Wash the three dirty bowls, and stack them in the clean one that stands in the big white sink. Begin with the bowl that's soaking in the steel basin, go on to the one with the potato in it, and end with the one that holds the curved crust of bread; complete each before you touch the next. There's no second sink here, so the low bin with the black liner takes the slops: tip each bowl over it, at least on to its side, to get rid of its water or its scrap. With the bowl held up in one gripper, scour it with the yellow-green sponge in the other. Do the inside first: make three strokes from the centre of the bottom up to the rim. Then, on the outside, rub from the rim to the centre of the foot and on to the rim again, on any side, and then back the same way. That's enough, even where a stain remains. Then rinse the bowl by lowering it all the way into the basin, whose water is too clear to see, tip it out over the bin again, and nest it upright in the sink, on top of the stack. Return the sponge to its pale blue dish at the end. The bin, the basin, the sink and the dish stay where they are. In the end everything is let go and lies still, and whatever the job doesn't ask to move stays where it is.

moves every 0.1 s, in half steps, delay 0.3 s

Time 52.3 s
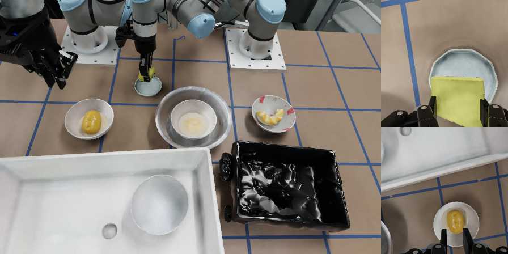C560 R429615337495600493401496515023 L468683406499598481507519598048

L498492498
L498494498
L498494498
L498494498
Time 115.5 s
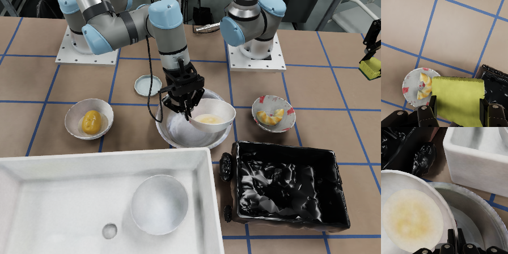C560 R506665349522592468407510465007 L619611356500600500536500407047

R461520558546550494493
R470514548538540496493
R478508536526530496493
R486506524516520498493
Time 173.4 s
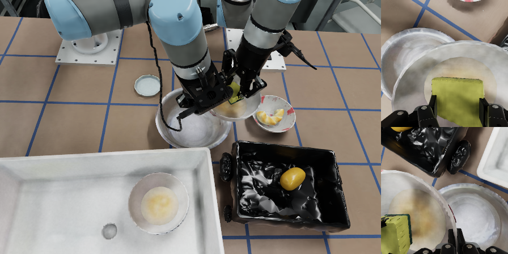C560 R518635340527595514414530458006 L534635351485599492555502417047

L484524472486510518490
L482528474482512522490
L482526478482510522490
L496520494492508510490
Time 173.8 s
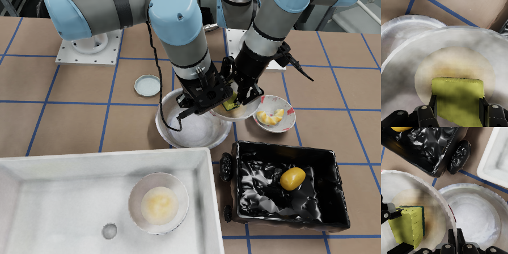C560 R518635340527595514414530458006 L532638347478597488552501415047

L510514508500506496490
L524510520510502484490
L528508524512502480490
L532504528516500476490
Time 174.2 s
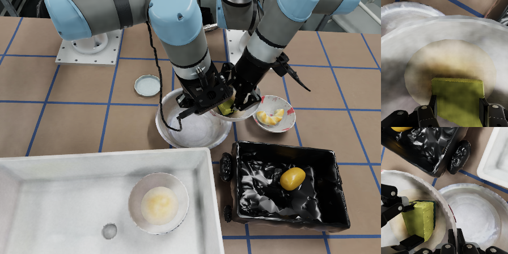C560 R518635340527595514414530458006 L530641344470594483548500412047

L534502530516500476490
L532502528516500478490
L532496530516500478490
L532490528514500480490
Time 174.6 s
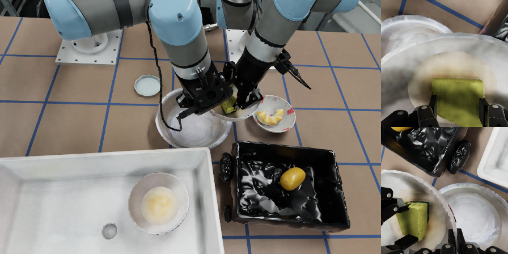C560 R518635340527595514414530458006 L533642347476596487548500412047

L532484528514500480490
L532478528514500478490
L530472526514500480490
L528466524514500480490
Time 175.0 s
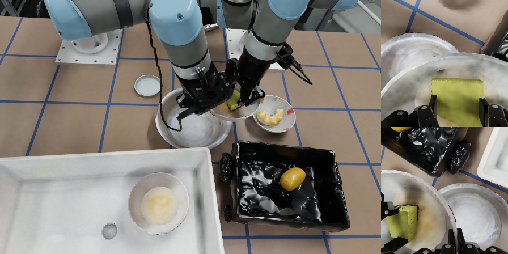C560 R518635340527595514414530458006 L537641350485599494548501412047

L524468522512500482490
L520464518512500482490
L516460514510500484490
L516456512510500484490
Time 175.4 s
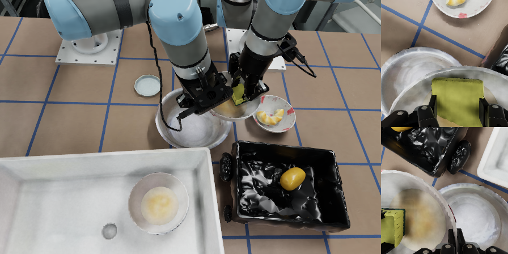C560 R518635340527595514414530458006 L541638354495600500548503412047

L514454512510500484490
L514454512510500486490
L514458512510500486490
L510470508508500490490
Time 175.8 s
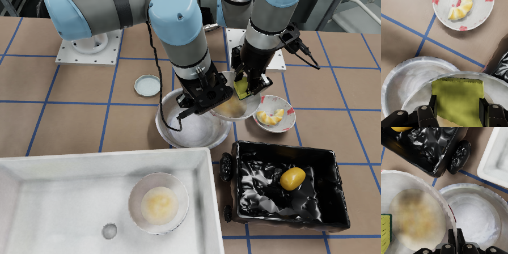C560 R518635340527595514414530458006 L543634356500600504548503412047

L506480506504500494490
L504488502
L502494500
hold
